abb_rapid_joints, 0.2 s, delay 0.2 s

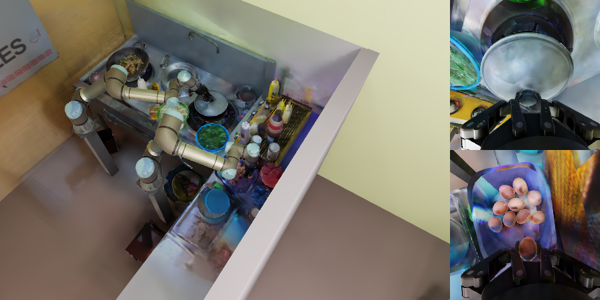R joints 26 -65 84 -109 -91 37, 400 -897 163, 0 0 -100, 98 -19 0, 42. L joints 36 -36 42 -130 -83 -10, 698 -317 216, 43 -37 -82, 66 75 0, 41. Camera -435 -1386 1998, 41 34 -85, 64 -77 0
T_ROB_R: MoveAbsJ [25.7,-65.0,83.6,-108.7,-90.6,37.3], vmax, fine, tool0;
T_ROB_R: g_MoveTo 41.6;
T_ROB_L: MoveAbsJ [35.5,-36.0,41.8,-130.4,-83.0,-10.2], vmax, fine, tool0;
T_ROB_L: g_MoveTo 40.7;

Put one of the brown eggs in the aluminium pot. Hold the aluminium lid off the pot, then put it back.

T_ROB_R: MoveAbsJ [25.9,-66.1,83.5,-107.4,-90.6,37.5], vmax, fine, tool0;
T_ROB_R: g_MoveTo 40.2;
T_ROB_L: MoveAbsJ [35.8,-37.7,43.6,-130.7,-83.1,-10.0], vmax, fine, tool0;
T_ROB_L: g_MoveTo 0.5;
